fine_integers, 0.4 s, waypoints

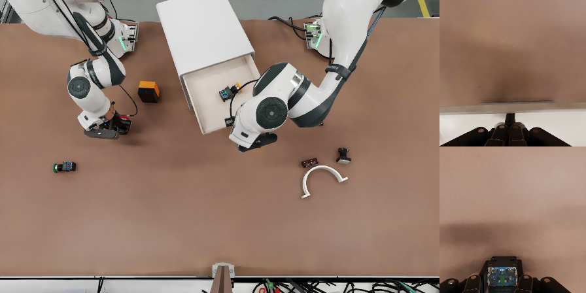R 421 -431 18, 0 1 -100, -9 -100 -1, 37. L 472 68 233, -40 -14 -90, 31 -95 1, 0. Camera 877 14 1062, -34 -2 -94, 0 100 -2
42149,-43099,1806,-31323,1479,64,3709,47246,6767,23345,29528,4631,-6592,18

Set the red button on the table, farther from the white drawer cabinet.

42075,-43186,3124,-31390,1417,18,816,48123,5928,23756,29607,4865,-6670,0
